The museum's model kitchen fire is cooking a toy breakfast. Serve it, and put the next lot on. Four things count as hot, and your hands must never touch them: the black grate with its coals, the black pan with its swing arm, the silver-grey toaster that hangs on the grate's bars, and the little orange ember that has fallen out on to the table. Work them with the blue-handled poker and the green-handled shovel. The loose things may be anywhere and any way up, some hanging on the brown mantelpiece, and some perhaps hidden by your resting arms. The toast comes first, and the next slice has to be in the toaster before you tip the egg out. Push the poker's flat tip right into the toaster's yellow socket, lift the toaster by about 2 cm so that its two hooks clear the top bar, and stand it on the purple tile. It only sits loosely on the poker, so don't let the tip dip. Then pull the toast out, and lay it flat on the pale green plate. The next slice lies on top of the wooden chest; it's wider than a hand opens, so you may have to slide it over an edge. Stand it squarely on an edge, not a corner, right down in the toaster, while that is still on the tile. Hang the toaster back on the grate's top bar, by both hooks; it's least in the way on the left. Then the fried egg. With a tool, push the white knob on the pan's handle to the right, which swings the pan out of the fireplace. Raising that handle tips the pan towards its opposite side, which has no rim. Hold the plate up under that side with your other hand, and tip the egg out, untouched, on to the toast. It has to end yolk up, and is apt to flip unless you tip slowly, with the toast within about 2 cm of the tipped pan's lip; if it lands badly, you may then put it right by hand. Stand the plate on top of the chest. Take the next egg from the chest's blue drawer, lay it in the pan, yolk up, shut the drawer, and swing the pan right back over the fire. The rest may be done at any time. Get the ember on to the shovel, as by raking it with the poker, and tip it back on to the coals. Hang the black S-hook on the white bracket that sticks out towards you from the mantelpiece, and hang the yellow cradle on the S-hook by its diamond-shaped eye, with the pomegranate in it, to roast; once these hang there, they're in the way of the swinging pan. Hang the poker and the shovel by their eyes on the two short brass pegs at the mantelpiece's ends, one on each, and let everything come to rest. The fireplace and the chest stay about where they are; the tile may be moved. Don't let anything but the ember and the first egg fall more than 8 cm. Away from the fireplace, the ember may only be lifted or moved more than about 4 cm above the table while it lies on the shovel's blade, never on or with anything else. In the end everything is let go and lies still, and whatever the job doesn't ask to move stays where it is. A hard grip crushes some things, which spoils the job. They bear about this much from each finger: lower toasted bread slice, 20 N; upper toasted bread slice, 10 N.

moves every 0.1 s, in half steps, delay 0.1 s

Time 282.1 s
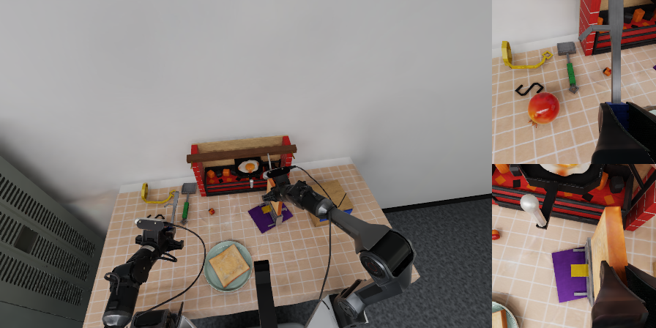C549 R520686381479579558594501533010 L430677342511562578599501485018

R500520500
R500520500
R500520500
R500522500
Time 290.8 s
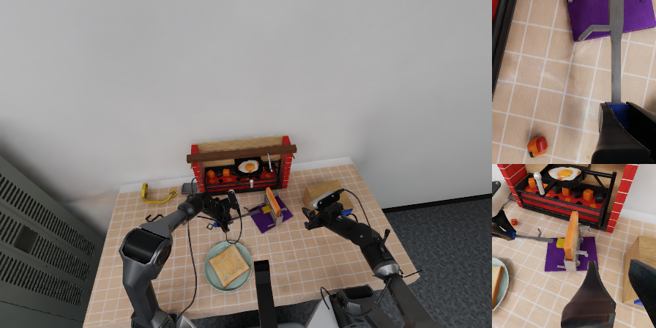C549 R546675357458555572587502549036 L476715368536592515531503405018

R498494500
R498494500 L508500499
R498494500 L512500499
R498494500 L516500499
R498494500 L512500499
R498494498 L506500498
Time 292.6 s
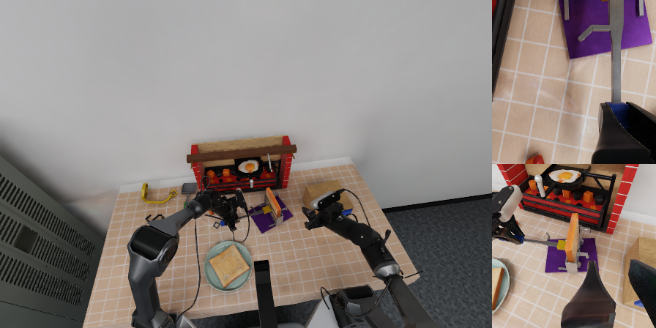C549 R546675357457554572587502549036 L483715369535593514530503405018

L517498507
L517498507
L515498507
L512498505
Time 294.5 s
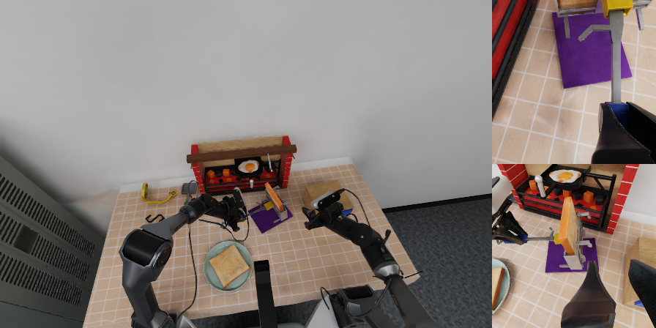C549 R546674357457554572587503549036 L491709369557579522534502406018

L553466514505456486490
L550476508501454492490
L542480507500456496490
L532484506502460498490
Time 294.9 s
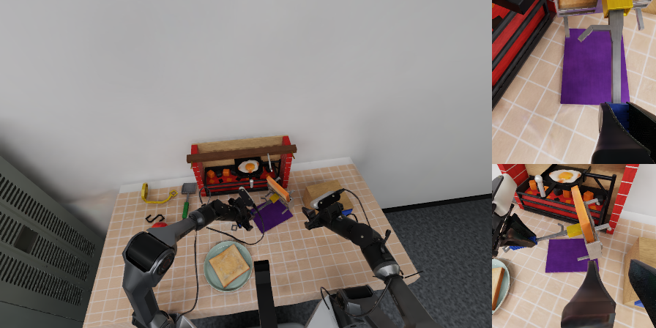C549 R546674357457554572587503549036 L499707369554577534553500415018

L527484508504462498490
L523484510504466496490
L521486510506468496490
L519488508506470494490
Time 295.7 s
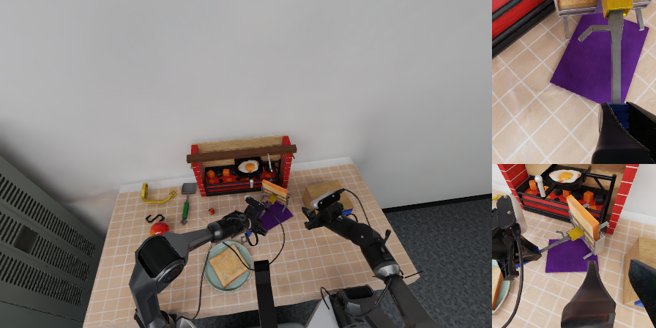C549 R546674357457554572587503549036 L503712364533582546580501440018

L494508475498464498490
L480508474496462500490
L472506476496462500490
L459500481496462502490
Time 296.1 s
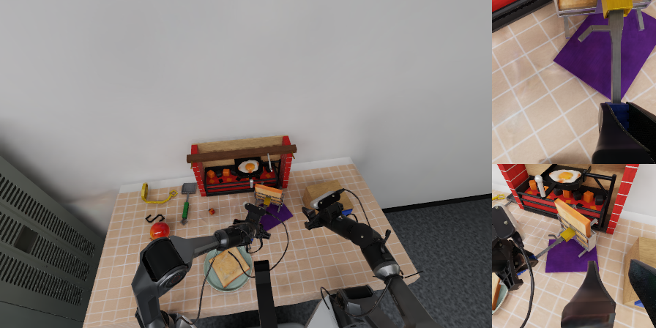C549 R546674357457554572587503549036 L501715360522584550591501458018

L453494484496462502490
L444484492496462502490
L440474497498462502490
L442470502498464502490
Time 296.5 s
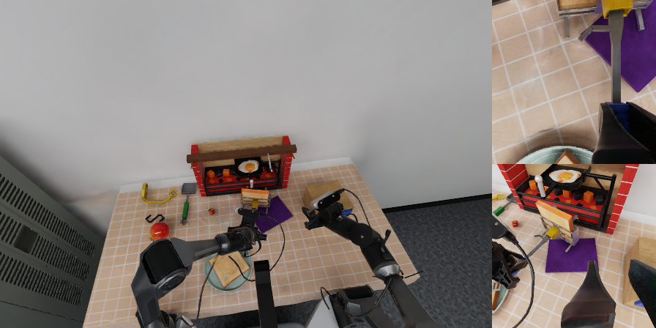C549 R546674357457554572587503549036 L494716357508586550598503478018

L446470502498468500490
L452472502498474500490
L461474505500480498490
L467478508500484500490
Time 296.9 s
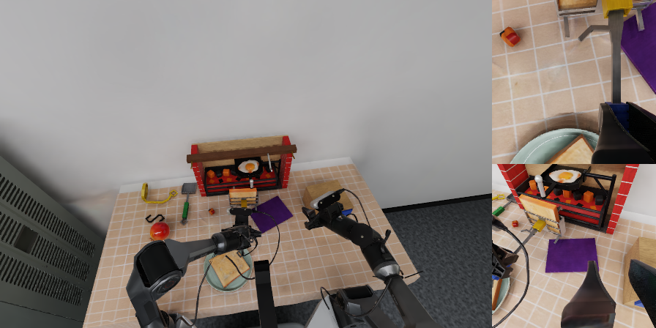C549 R546674357457554572587503549036 L487714356499587549600504494018

L471480508500488500490
L473480508500488500490
L475476508502488498490
L477474508502490498490
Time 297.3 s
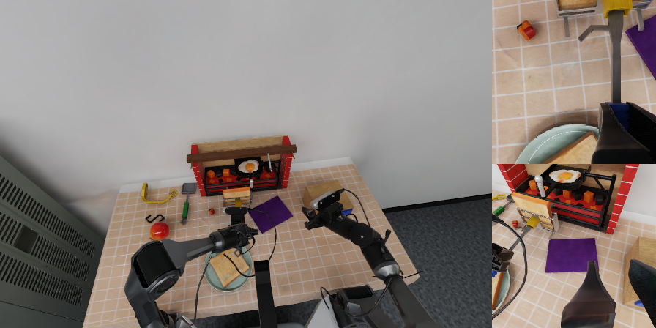C549 R546674357457554572587503549036 L483713356495588547600505501018

L479474510502490498490
L483478509502492498490
L489480509504496498490
L493480510
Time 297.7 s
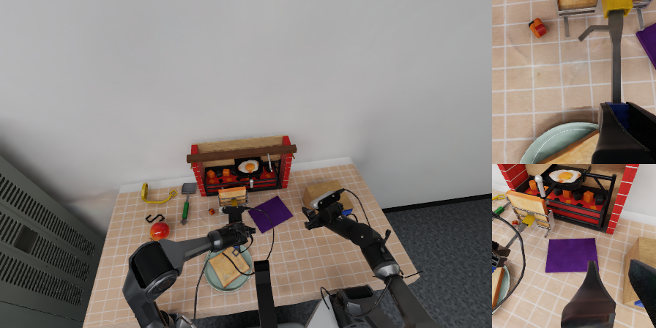C549 R546674357457554572587503549036 L481712356493588546600506505018

L495480510
L495480510
L495482510
L495482510
L495484508
L497488508
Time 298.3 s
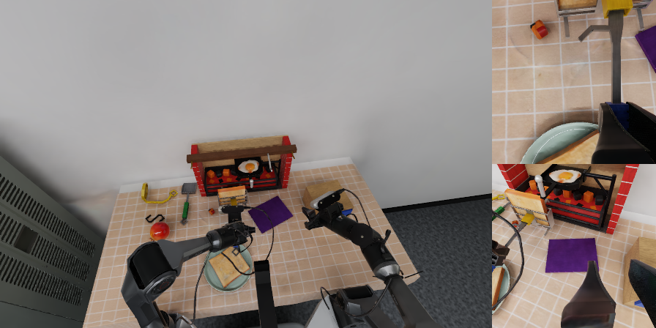C549 R546674357457554572587503549036 L481711356493588547600505506018

L497488508
L495488508
L495488508
L497488508
L497488508
L497488508
L497488508
L497488508
L498490506
L498492506
L498496504
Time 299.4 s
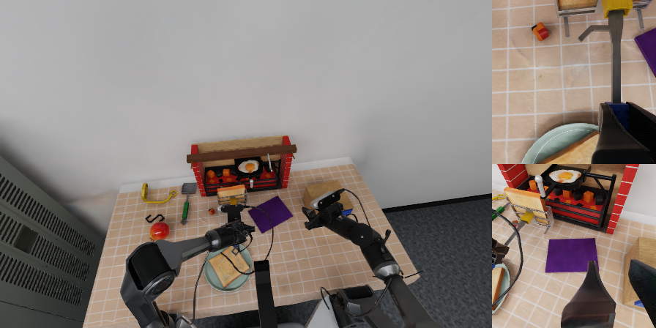C549 R546674357457554572587503549036 L480710356493588547600504506018

L498496502
L500498502
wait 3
L489500509500506498490
L479502514498514496490
L476504522498516496490
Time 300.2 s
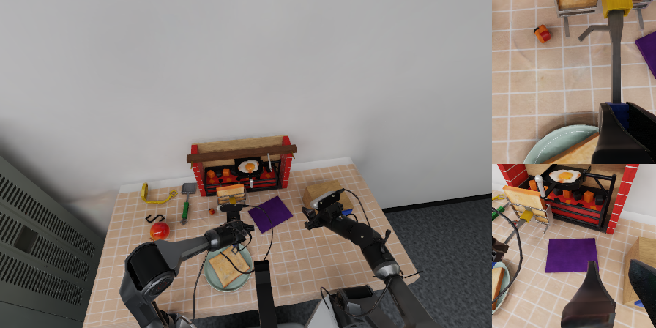C549 R546674357457554572587503549036 L479710358493588548600504506018

L484508525498518496490
L496508524498512496490
L502506522498508496490
L506506521498504496490
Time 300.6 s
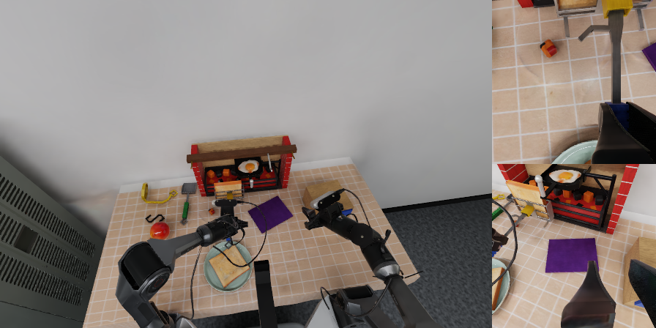C549 R546674357457554572587503549036 L475710362497588548600504500018

L511506515
L513508513
L513508513
L513508517
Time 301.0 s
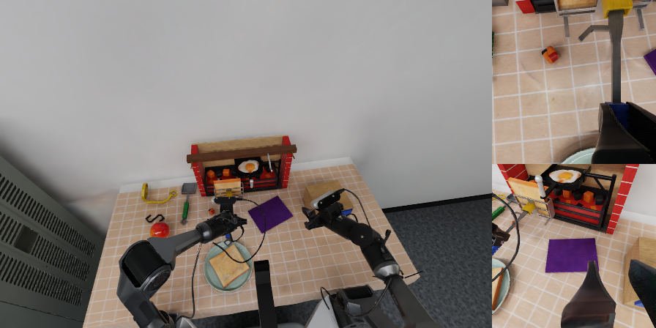C549 R546674357457554572587503549036 L474709365497588548600504500018

L513508519
L513508515
L513508509
L514508503
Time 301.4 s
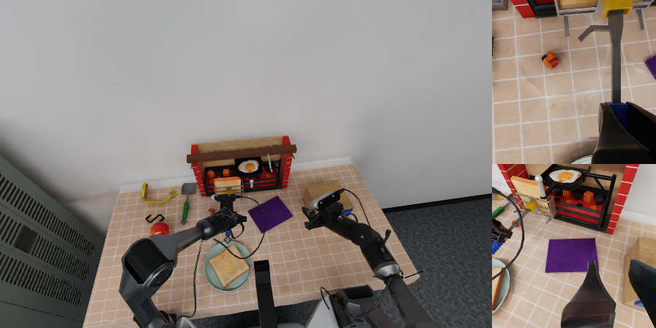C549 R546674357457554572587503549036 L474709367497588548600504500018

L512508503
L512508503
L514506503
L514508503
L512508503
L512506503
L512506503
L512508503
L512508501
L512506503
L512506503
L516514501
L520522502
L522530502
L524532502
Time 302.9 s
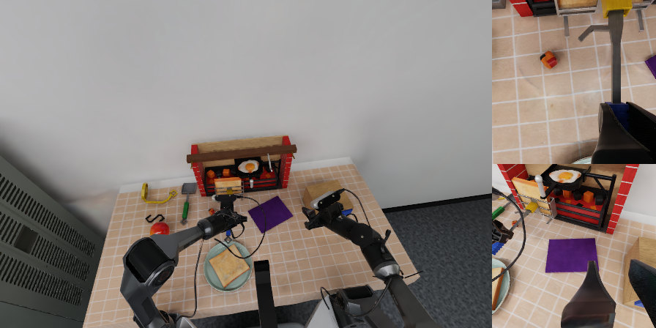C549 R546674357457554572587503549036 L474711367497588547600504500018

L520524502
L518522499
L516522497498506498490
L512522495494506498490
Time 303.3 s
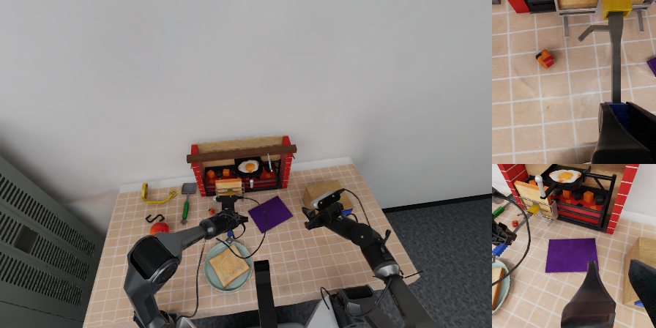C549 R546674357457554572587503549036 L475713368497588547600503501018

L507524492490506497490
L503524492486506497490
L499522492484504497490
L500520496488504497490
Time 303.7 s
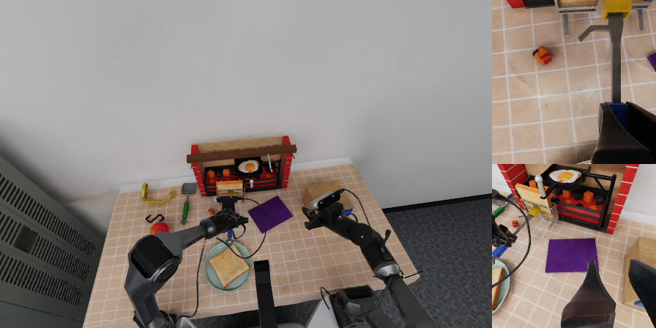C549 R546674357457554572587503549036 L476714367498590545600503499018

L500520496492502499490
L500522496494502500490
L500522496494502502490
L500522496494502502490
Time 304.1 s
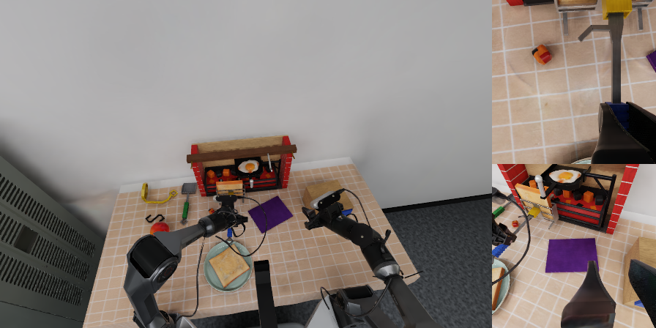C549 R546674357457554572587503549036 L475713367499590543600502499018

L500522496494502500490
L502522496494502500490
L502522496494502500490
L502522496494502500490
L502524496
L502524496
L502522496
L502524496
L504516494496500500490
L507506492498498500490
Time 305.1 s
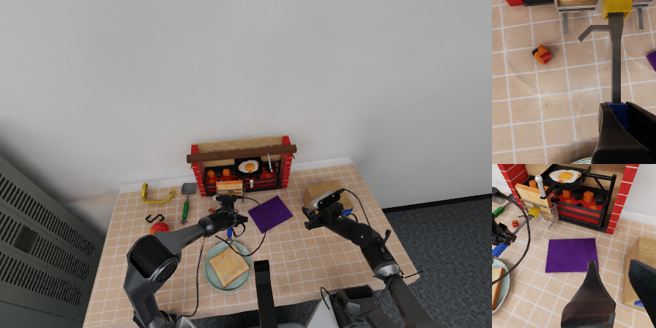C549 R546674357457554572587503549036 L475713367499590543600502499018

L509500491500496500490
L511494491502494500490
L509502493
L508510495
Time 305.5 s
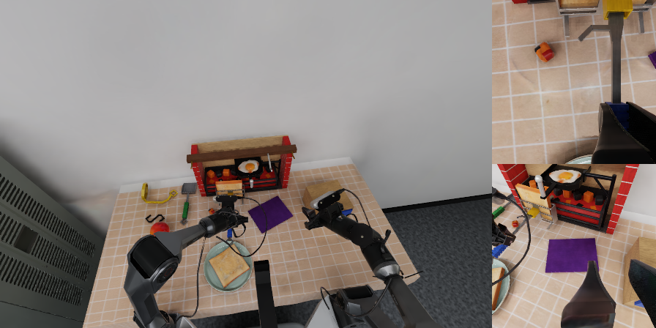C549 R546674357457554572587503549036 L475713366497590543600503502018

L510510499
L510516497
L510522495
L512524495
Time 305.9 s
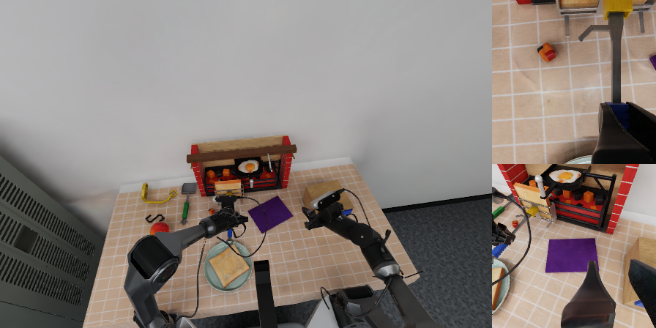C549 R546674357457554572587503549036 L475713367496590544600503504018

L510526495494504498490
L510526495490504497490
L508522495492504497490
L510516497494504498490
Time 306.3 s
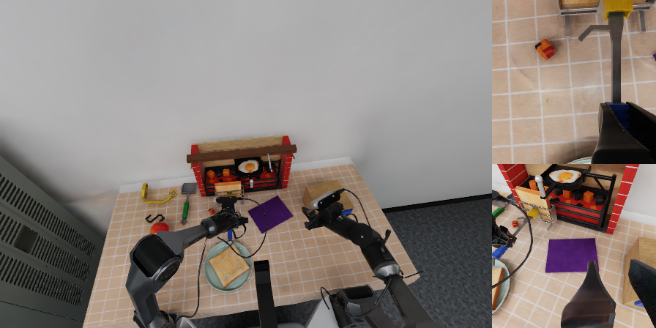C549 R546674357457554572587503549036 L475715366496590542600503503018

L510512497
L510512499
L508512499
L508512499
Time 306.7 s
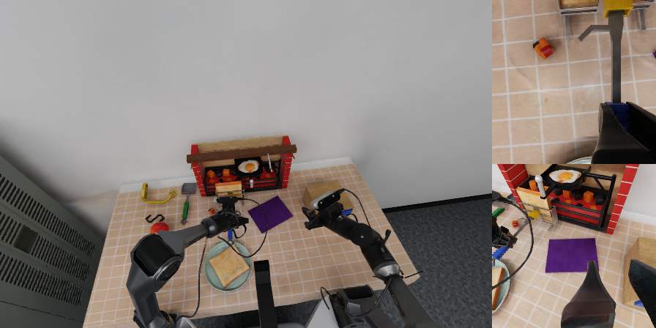C549 R546674357457554572587503549036 L475715366496591542600503502018

L508512497
L508510497
L508510497
L508510497
L508512497
L508510497
L508510499
L508510499
L508510499
L506510498
L506510498
L506510498
L506510498
L506510498
L506508496
L506506496
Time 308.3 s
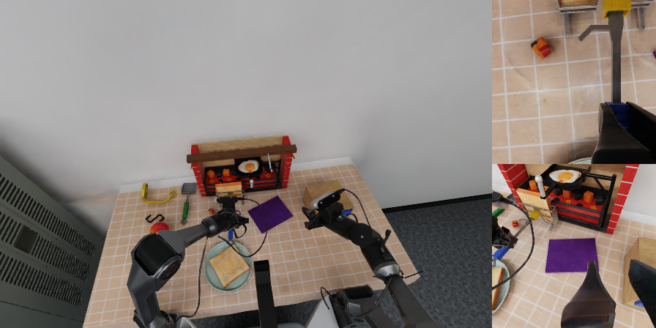C549 R546674357457554572587503549036 L476716366497591541600503502018

L504506496
L504506496
L504506496
L504506496
L504506496
L504506498
L502504498
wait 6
R488494493490506519514 L504504476
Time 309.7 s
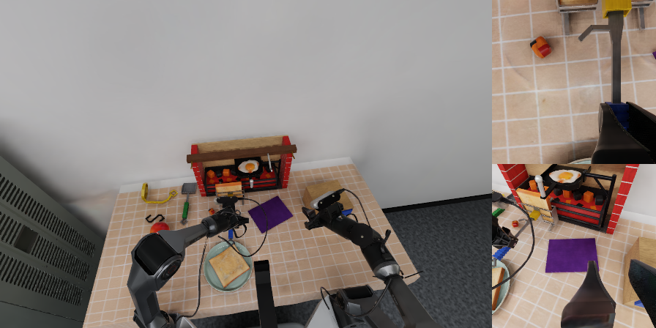C549 R546674357457554572587503549036 L476716366497591541600502503018

R477488488479510536514 L506504454
R465478481468516556508 L505506434
R458472477461518565500 L504506422
R456468475454520571500 L510494417498498496490
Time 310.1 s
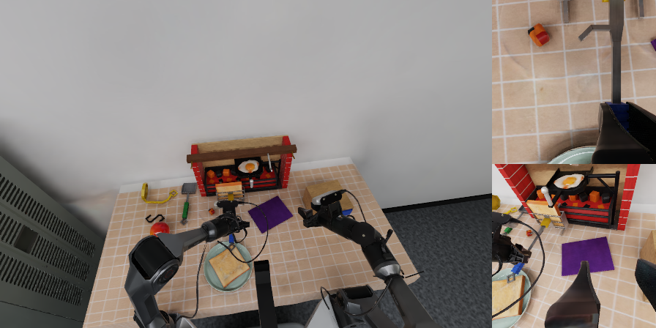C549 R543672355451553569587524543050 L477717361498591541600501503018

R454464472452520571500 L515484413497496490490
R452460468450518570500 L534434426493484465490
R452458466449516568500 L551396438488474445490
R451456464447512568500 L562362451482470424490
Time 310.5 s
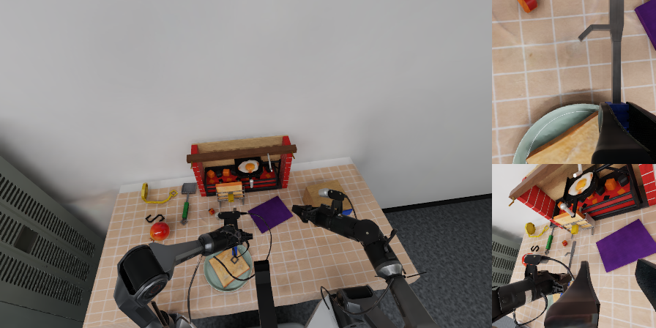C549 R536666351439549562574564521051 L481712348506592539600492503018

R451454462445510566500 L565346459478472416490
R451450458443508566500 L552344470477474412490
R453446458441508564500 L540346479477474410490
R453442454439504561500 L525362490475472412490
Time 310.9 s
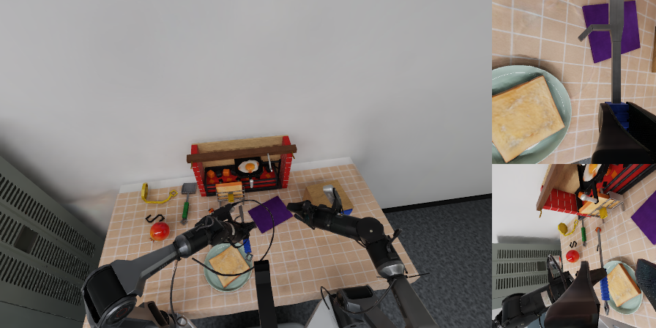C549 R529659346427542553546589493051 L492691342541585532585451521018

R456440452437502559500 L518374497475472414490
R454438448435498557500 L516388505468472415490
R452438448435496557500 L517398509462474415490
R443444461440492552500 L521400516460480419490
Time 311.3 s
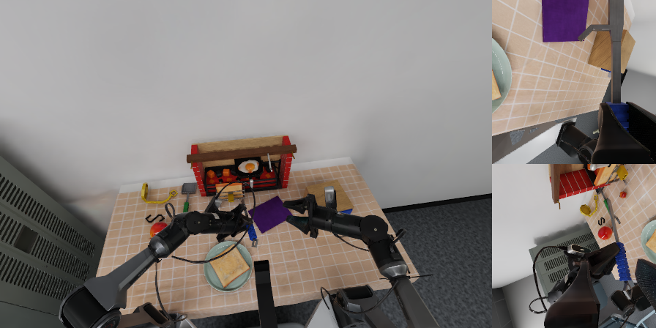C549 R523649340416533543515591461051 L496672344571563531549423542018

R436452475446492544500 L525400516460488421490
R434472493466494529500 L521412512469494433490
R439494513479500516500 L517426511476498446490
R462506521490502505500 L512450503487502465490
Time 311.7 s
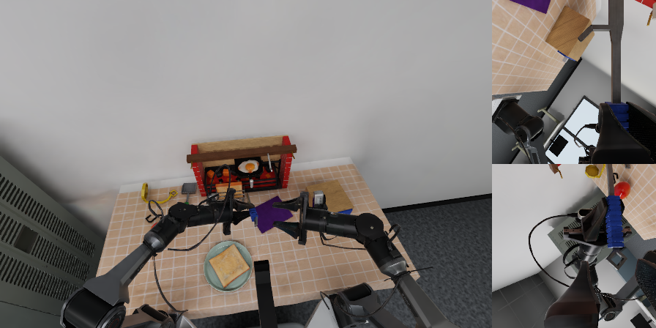C549 R513642335408522531499580440051 L498659349587537532512420559018

R481508519494504502500 L506468494492504479490
R493504512 L505480488495506490490
R495504508 L505484486496506494490
R496506506 L505486484496508494490
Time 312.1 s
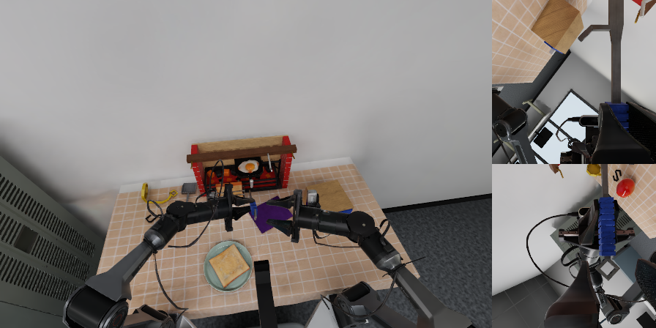C549 R510642336408521532497579439051 L499656350590530533504422562018

R496506506 L505486484496508494490
R496506506 L505486484496506494490
R496506506 L505486486496506494490
R496506506 L505486486496506494490
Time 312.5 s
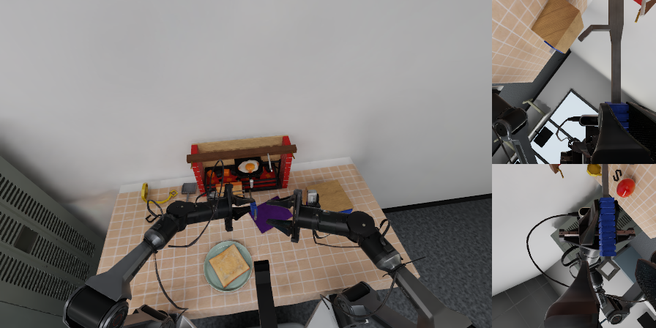C549 R510642337408521532496579438051 L499656350590530533504422562018

R498504504 L505486486496506494490
R500502504 L505486486496506494490
L505486486496506494490
L503488488496506494490
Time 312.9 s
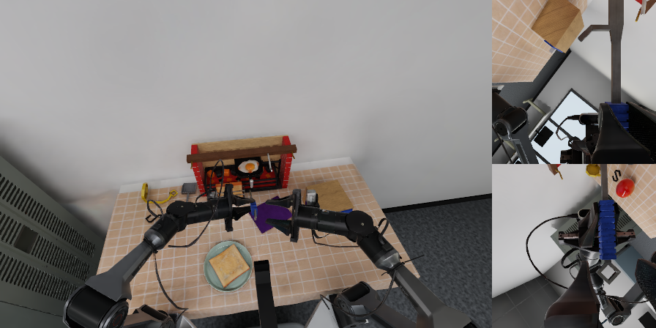C549 R509642337408521532496578437051 L499656350590530532504422562018

L503490492496504496490
L500492496
L500496498
hold
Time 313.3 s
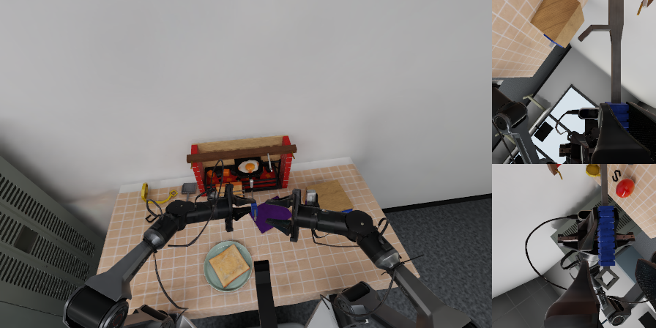C549 R509642337408521532496578437051 L500654349591528530504422563018

hold
hold
R486506503498504500500
R471512508496508500500
R475512510496508500500
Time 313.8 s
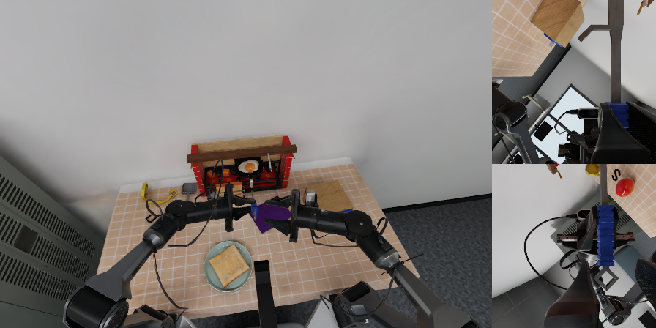C549 R508643337408522532496578437051 L500654349591528530504422563018

R479512516496508498500
R479512514496506498500
R477510512
R483506511
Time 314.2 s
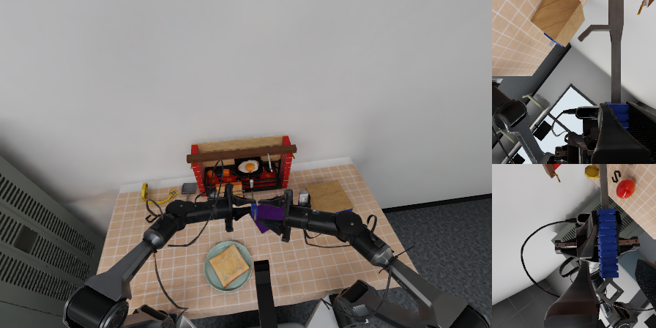C549 R504644339409523534495576435051 L500654349591528529503423563018

R485504509
R485504507
R485504509
R485502509
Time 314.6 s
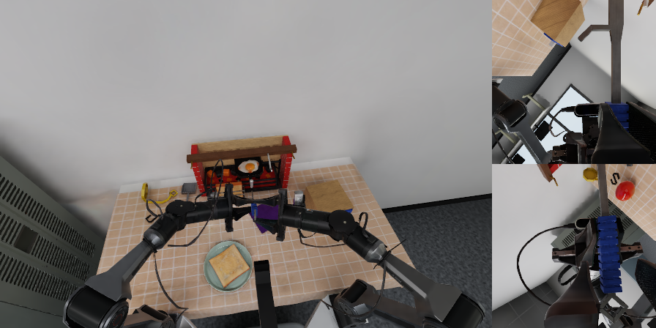C549 R501646340409524534495575434051 L500654349591528529503423563018

R487502507
R494502504
hold
hold
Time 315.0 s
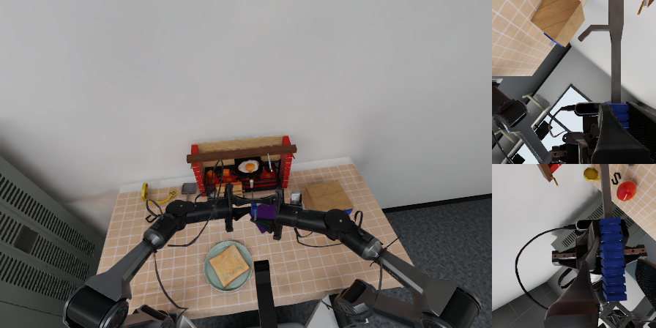C549 R499647341409524535494575434051 L500654349591528529503423563018

hold
R500500502504502500460
R500500502502502500460
R500500500502500500464
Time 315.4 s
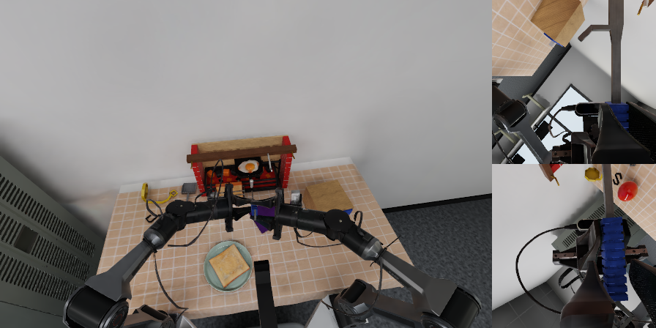C549 R499646341409523535494575435028 L500654349591528529503423563018

R502502500500500498483
R502504500498500498483
R500502498498500500483
hold
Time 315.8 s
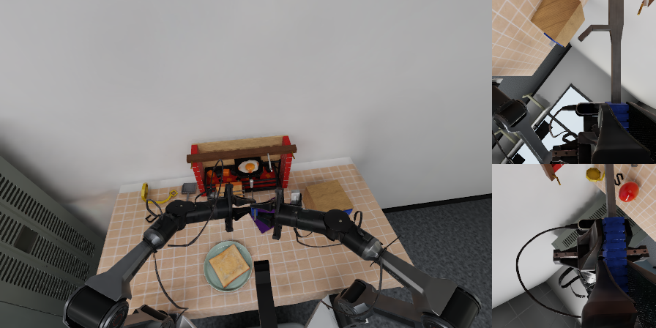C549 R499646341409523535494576435018 L500654349591528529503423563018

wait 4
L500500500500500500527
L500500500500500500527
L475492492500500500522
L449484484
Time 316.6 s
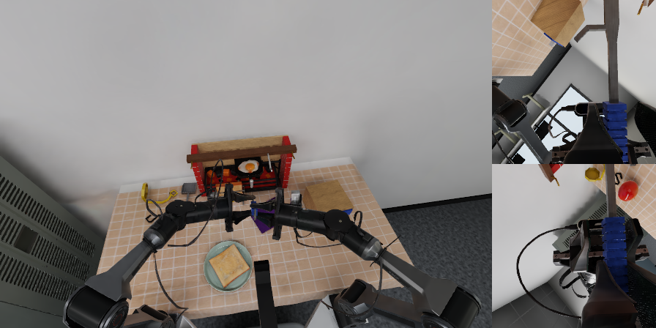C549 R499646341409524535493575434018 L499654349591528529503423563042

L426484472500500502500
L417496463500502506500
L417550461498500524500
L421598460499500538500
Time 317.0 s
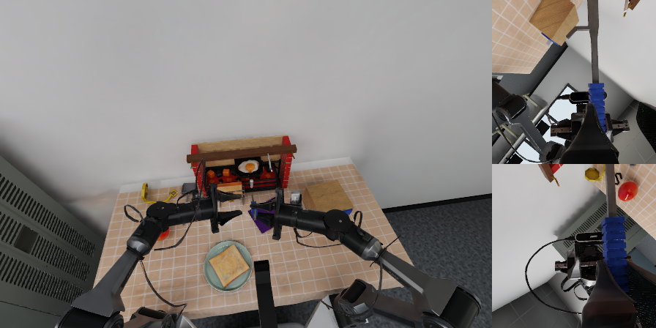C549 R499647341410524535494575434018 L488649346591527531502422562044

R506522494514494481490 L431644463498502552500
R513544491525486466490 L439664465502504558500
R523568486534480444490 L441668461503510560500
R529580482539474435490 L437668463507510563500
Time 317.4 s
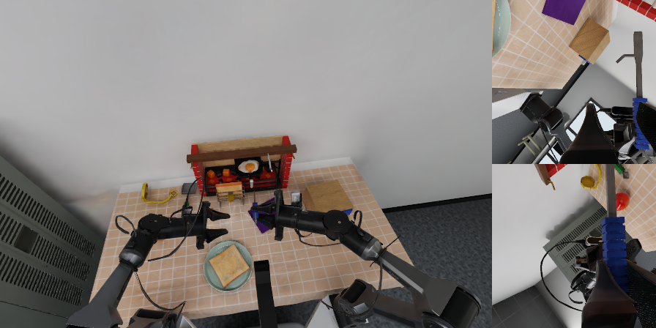C549 R500651341411531534505580441018 L477669338583549528522426563044

R533582485540474429490 L429662456511516565500
R535576489542472427490 L423658452511520565500
R523572488538472429490 L420648442511528563500
R513574487534474428490 L419642436511532563500
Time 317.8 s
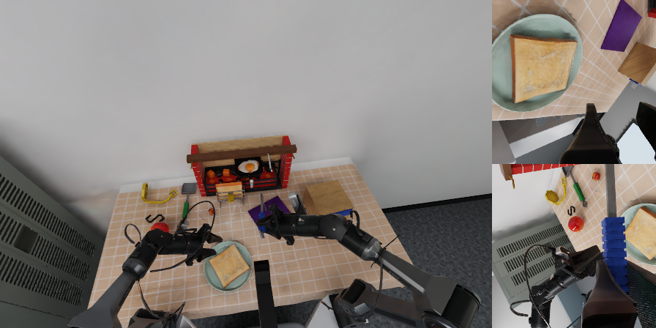C549 R504665337424558530547580463018 L466694331565572524550436558044

R505582484530474426490 L423622438512534557500
R501588484530476424490 L426606442512534551500
R503586492534478422490 L439578453511530541500
R504582500540480425490 L451560462508526533500
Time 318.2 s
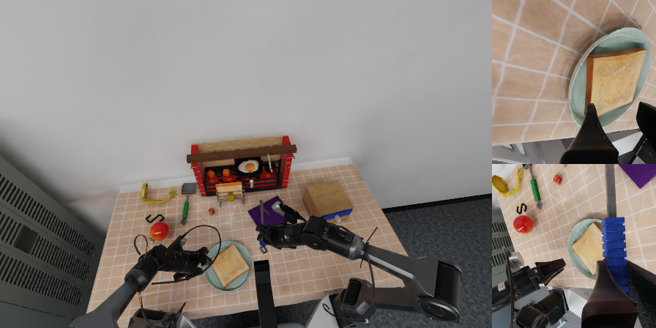C549 R505681332450582529582555486018 L455712320546587518575451545044

R499562518551484432490 L469536480506518521500
R492546529561484439490 L481522490505512512500
R474520550564484451490 L490512497503506508500
R463504565563484461490 L492510497504504506500
